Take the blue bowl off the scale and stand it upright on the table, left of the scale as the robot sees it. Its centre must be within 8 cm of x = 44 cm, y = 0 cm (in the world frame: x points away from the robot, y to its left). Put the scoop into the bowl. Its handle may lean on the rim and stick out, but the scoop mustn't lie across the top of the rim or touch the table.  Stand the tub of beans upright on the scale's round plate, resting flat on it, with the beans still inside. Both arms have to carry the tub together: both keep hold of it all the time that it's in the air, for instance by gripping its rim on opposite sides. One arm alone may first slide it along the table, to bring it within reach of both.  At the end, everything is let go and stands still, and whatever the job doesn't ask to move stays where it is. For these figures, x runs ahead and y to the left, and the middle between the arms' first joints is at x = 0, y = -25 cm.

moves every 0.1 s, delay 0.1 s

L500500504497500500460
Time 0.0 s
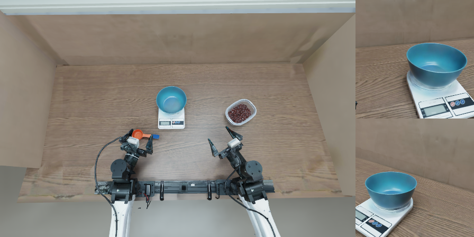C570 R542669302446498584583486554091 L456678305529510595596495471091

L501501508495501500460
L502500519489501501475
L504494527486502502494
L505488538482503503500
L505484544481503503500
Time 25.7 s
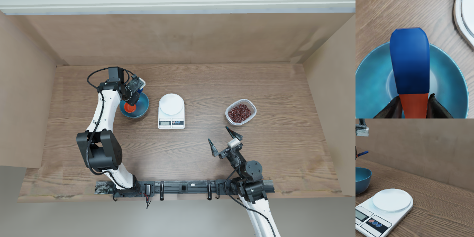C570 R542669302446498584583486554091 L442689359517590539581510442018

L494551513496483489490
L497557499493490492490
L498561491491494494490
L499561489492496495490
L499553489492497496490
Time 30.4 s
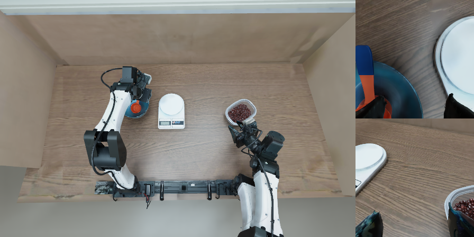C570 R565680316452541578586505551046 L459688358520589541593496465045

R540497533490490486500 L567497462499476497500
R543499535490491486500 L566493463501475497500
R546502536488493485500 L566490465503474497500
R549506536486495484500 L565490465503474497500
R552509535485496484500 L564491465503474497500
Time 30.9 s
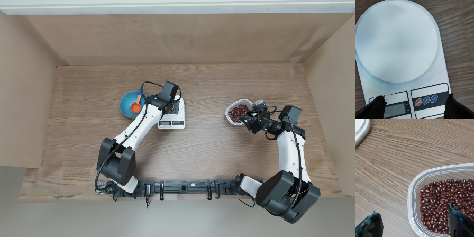C570 R580683328450565557581513557046 L493690340514590540598492483045

R554511535483497484500 L564491468504474497500
R553513534483497485500 L569489474506474496500
R550514532483497486500 L570494474505474496500
R544517528485498487500 L566496476505475496500
R539520526486498488500 L563496479506476495500
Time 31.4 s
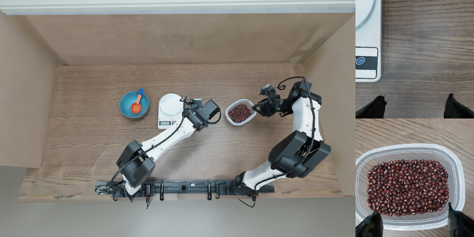C570 R599687342458584534581517556046 L522690322506591541599491505045

R527522520489499491500 L552501489506479495500
R517524517492499493500 L544507496506482496500
R508520509495499496500 L526512504505486498500
R501515507497499498500 L514512508505490499500
R498510505 L505507509505494499500
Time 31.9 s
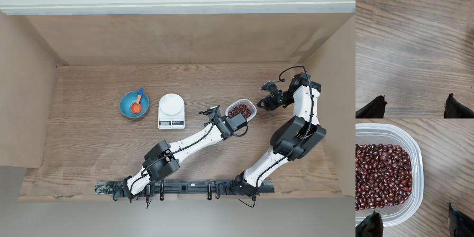C570 R609695347466591522582517555046 L541695316501591542596487524045

R497508505 L504501508505497500500
R498507504 L503498507505498500500
R498507502 L501498506504499501500
R498507502 L501499506504499501500
R498507502 L501499505504499502500
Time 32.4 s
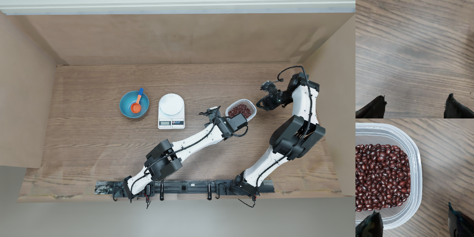C570 R608696348467592522582516555046 L542697317502590543595486526045

R498507502 L500499505504499502500
R498506502 L500499505504499502500
R498506502 L500499505504499502500
R498505502 L500499505504499502500
R498503502 L500499505504499502500
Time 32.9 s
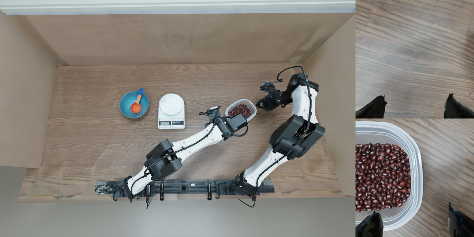C570 R608697348466592522582517555046 L542697317501590543595486527045

R498503502 L501499504503499501500
R498503502 L502497502
R498503502 L503496501
R499503501 L503496500
R499503501 L503497500
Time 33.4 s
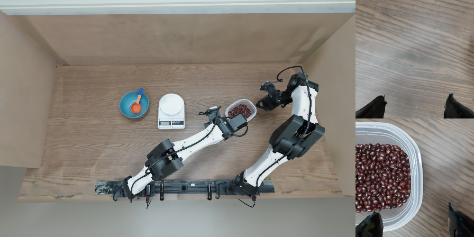C570 R608697348466592522582517555046 L542697318499589545595487527045

R499503501 L503497500
R499503501 L503497500
R499503501 L503497500
R499503501 L503497500
R499502501 L503497500
L503497500
L502498500
L502499500
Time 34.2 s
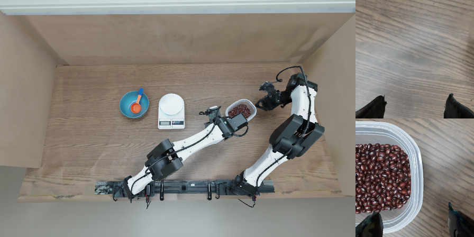C570 R608698348466592521581518555046 L542697318499589546595486527045

hold
hold
hold
hold
R498504505
R495508510
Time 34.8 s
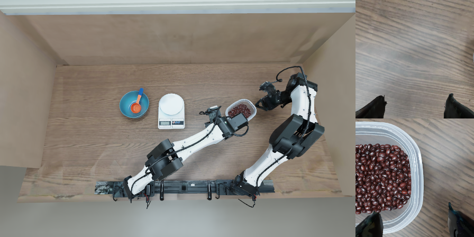C570 R608698349466592521582518555046 L542697318500589546595486527045

R491518515500499500500
R489524517
R489527514
R489528508
R490525500
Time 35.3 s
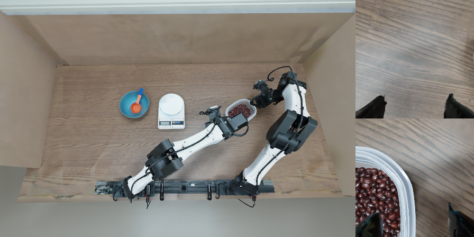C570 R605706356467591523581515557046 L542697318500589546595486527045

R491523496496500501500
R494518494496500501500
R496513494497500501500
R497510494
R498508494
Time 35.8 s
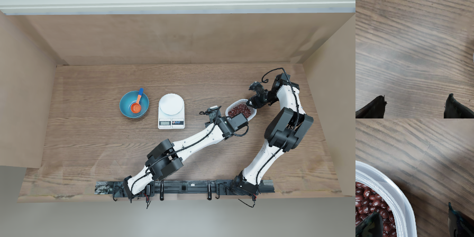C570 R602711358467592522581516557046 L542697318500589546595486527045

R498507494
R498507493
R498506494
R498506494
R498506494
R498506494
R498506494
R498506494
R498506494
R498505494
R499504496
R500502498
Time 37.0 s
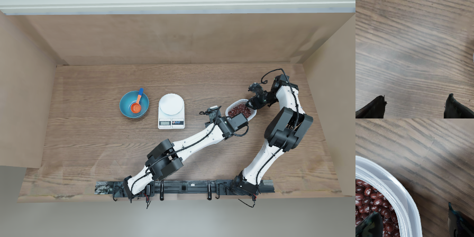C570 R602713356466592521581517557046 L542697318500589546595486527045

hold
hold
R500500499500500500460
R500500499500500500460
R500500500500500500478
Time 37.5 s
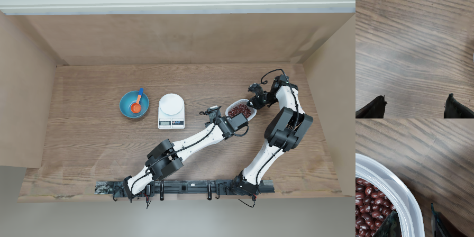C570 R601713356465592520580518557015 L542697318500589546595486527045

R502500500500500499494
R502500500500500499495
R502500500500500499495
R502500500
R502500500
R502500500
R502500500
R502500500
R502500500
R502500500
R502500500
R497500494500503499495
R492501489500506499495
R483501479499510499495
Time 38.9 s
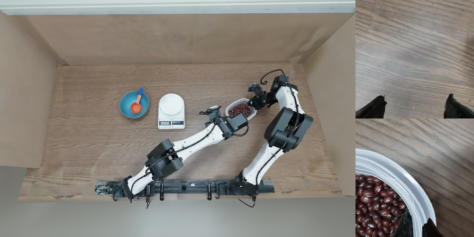C570 R601713356466591522581517556006 L542697318500589546595486527045

R474503470498512500495
R467504465496513500495
R466504463496513501495
R469505464495514500495
R471505464495515500495
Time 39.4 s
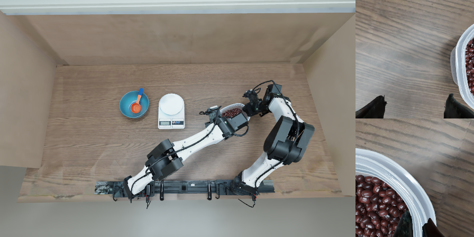C570 R591713346470591530589515542007 L542697318500589546595486527045

R477505469495512500495
R482505473495510500495
R489505480496507500495
R491505483496505499495
R494505486496503499495
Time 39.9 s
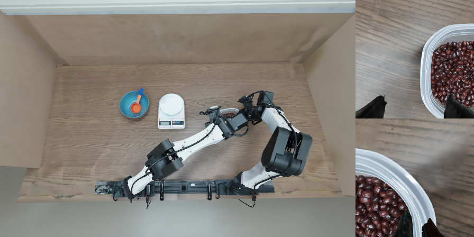C570 R584713338474591533594516530007 L542697318500589546595486527045

R495505488496502499495
R496505489496501499495
R496505490496500500495
R496505490496500500495
R496504490497499499495
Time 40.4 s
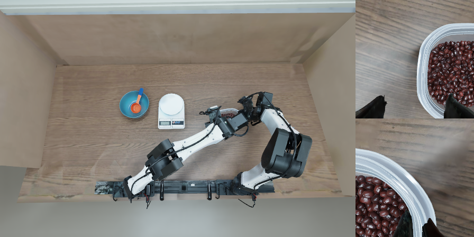C570 R584713338475591533595516528007 L542697318500589546595486527045

R496504491497499499495
R496505490497500499495
R496505490497499499495 L501505503500501500500
R496505490496499499495 L503510507500502500500
R496505490496499499495 L506520512500504500500
R496504491497499499495 L506529516499505501500
R496504491497499499495 L501533517498505503500
R496504491497499500495 L496533517498503503500
R496504491497499500495 L496525514498503502500
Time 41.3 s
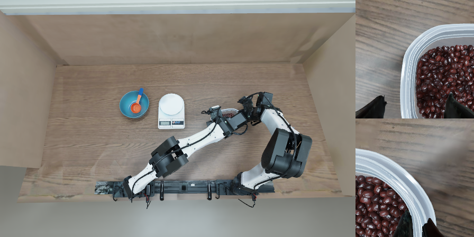C570 R584713338475591534595516528007 L546705323502588548596484524045

R496504491497499499495 L495519509498502501500
R497505491497499499495 L495516505497502502500
R497505491497499499495 L494515503497502502500
R496505490497499499495 L494513501497502502500
R496505490496499499495 L494509501497501501500
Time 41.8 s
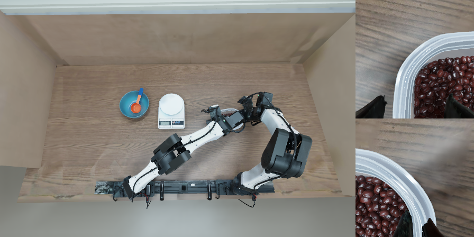C570 R584713338475591534595516528007 L547709326502588548596484523045

R496505490496499499495 L493508500497501501500
R496505491497499499495 L493508500497501501500
R497504491497499499495 L493508500497501501500
R496505490497499499495 L493508500497501502500
R496505490497499499495 L493508500497501502500
R496505490496499499495 L494508500497501502500
R496505490496499499495 L495507499498501502500
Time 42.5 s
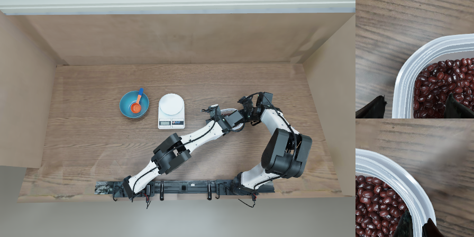C570 R584713338475591534595516528007 L547710327503588548596484523045

R496504491497499499495 L495507499
R496504492497499499495 L494507499
R496504491497499500495 L494507499
R496504491497499500495 L494507499
R496504491497499499495 L494507499
R497504491497499499495 L494507499
R497505491497499499495 L494507499
R497505491497499499495 L494507499
R497505490496499499495 L495506499
R497505490496499499495 L497504499
R497504491497499499495
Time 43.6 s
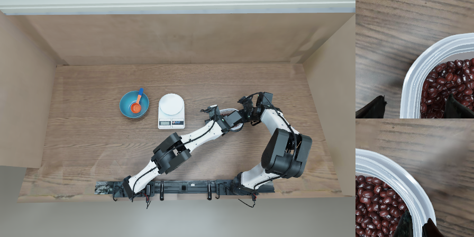C570 R584713338475591534595516528007 L545711327502588547596486523045

R497504491497499499495
R497504491497499499495
R497504491497499499495 L500500500499500499460
R497504491497499499495 L500500500499500499460
R497504491497499499495 L500500500500500500478
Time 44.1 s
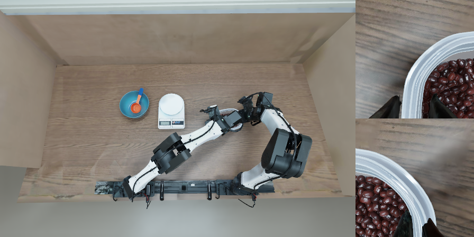C570 R584713338475591534595516528007 L545712327502589546596486523015

R497504491497499499495 L498500499500500501493
R497504491497499499495 L498500500500500501494
R497504492497499499495 L497500500499500501494
R497504492 L497500500
R497504492 L498500499
R497504492 L498500500
R497504492 L498500500
R497504492 L498500500
R497504492 L498500500
R497504492 L498500500
R497504492 L498500500
R497497492 L498493500
R497490492 L498486500
R496472492 L498468501
R496455495 L498452503
R493445504503499498495 L495444510505499499494
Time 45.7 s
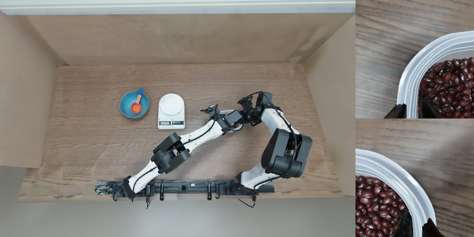C570 R583713334474593527595520525007 L545710323502592539597489522008

R490436516509498497495 L491438521511497498494
R487442519511498498495 L488444524512497499494
R486450517510498498495 L487451522512497499494
R489459514509498499495 L490460520511497499494
R491463512509498499495 L492464517511497499494
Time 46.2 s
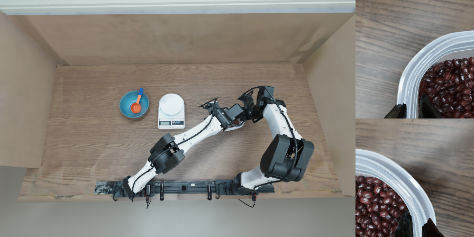C570 R580702334475594524595519525007 L542700324502593537597489522008

R494466510509498499495 L495467516510498499494
R495468510509498499495 L496468515510498499494
R495468510509498499495 L496469515510497499494
R495468510509498498495 L496469515511497499494
R495468510509498498495 L497469515511497498494
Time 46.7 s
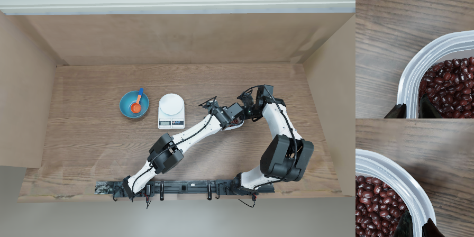C570 R579702335475594524595519524007 L541699324502593537597490521008

R496468510509498498495 L496469515511497499494
R496468510509498498495 L496469515510497499494
R496468510509498498495 L497469515511497498494
R489466512509498499495 L490467518511497498494
R482463515509498498495 L483465520511497498494
R464460521509498499495 L465461526510497499494
R450458525508498499495 L451459530510497499494
R440463528508498499495 L441463533509498499494
R436470529507499499495 L436470534509498499494
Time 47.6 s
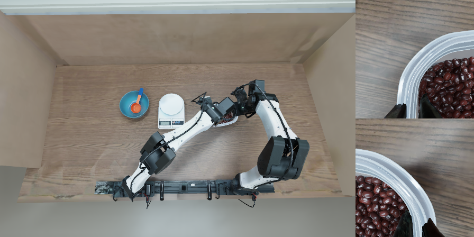C570 R569696340475593526595518525007 L531694330502592539597489522008

R434479528505499500495 L435478533507498499494
R434484527504499500495 L435481532507498500494
R434483527505499500495 L435480533507498500494
R434481528505499501495 L434478533508498500494
R434480528505498500495 L434476533508498500494
